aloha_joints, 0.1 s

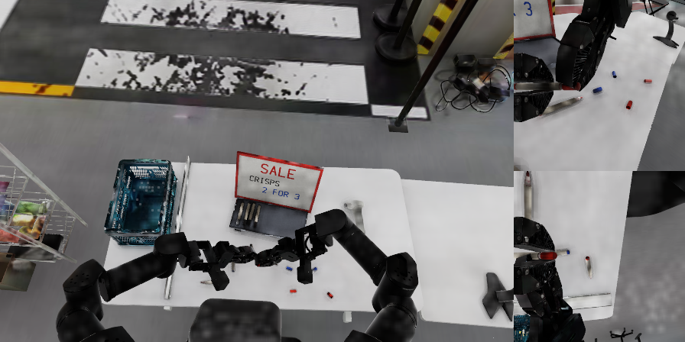R joints -55 -39 77 -66 50 -61 9, 362 -54 109, -15 74 -66, 10 68 73, 10. L joints -47 42 -84 -88 -27 -16 -15, 390 -24 93, 18 -77 -61, -48 47 -74, 10. Camera 35 -28 1380, 48 0 -88, 2 -100 2
[-0.813, 0.741, -1.462, -1.535, -0.478, -0.286, -0.265, 0.10, -0.954, -0.672, 1.336, -1.159, 0.872, -1.062, 0.153, 0.10]

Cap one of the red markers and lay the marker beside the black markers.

[-0.812, 0.741, -1.461, -1.536, -0.479, -0.284, -0.264, 0.00, -0.992, -0.588, 1.352, -1.017, 0.924, -1.102, 0.084, 0.00]
